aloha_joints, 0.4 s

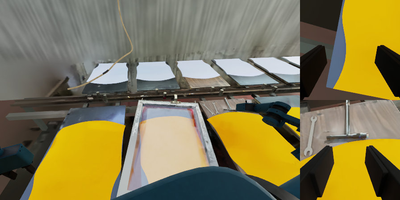R joints 95 -28 73 97 23 -53 -121, 436 -806 101, 62 -33 -71, -48 -88 -1, 38. L joints -120 -86 108 -113 -19 140 -30, 452 414 106, 0 0 -100, 2 -100 0, 58. Torso joints 188. Base. Head -20 40. Camera 54 -19 698, 72 -26 -64, -34 -94 0
[-2.103, -1.506, 1.892, -1.975, -0.336, 2.441, -0.527, 0.80, 1.651, -0.490, 1.266, 1.701, 0.410, -0.931, -2.120, 0.52, 0.188, 0.000, 0.000, 0.000, -0.347, 0.696]

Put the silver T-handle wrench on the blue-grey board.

[-2.103, -1.506, 1.892, -1.975, -0.336, 2.441, -0.527, 0.81, 2.017, -0.538, 0.955, 1.335, 0.520, -0.766, -2.239, 0.50, 0.188, 0.000, 0.000, 0.001, -0.345, 0.696]
